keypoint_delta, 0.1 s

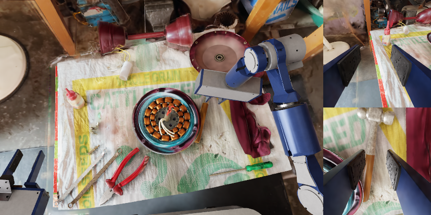R 201 666 267, 2 99 13, 99 0 -15, 32. L -303 600 72, 4 41 91, 100 0 -5, 48. Camera 734, 5 94 33, 100 -5 0

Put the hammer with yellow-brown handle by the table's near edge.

R487497514504500504501500493 L500500500504500500495500500
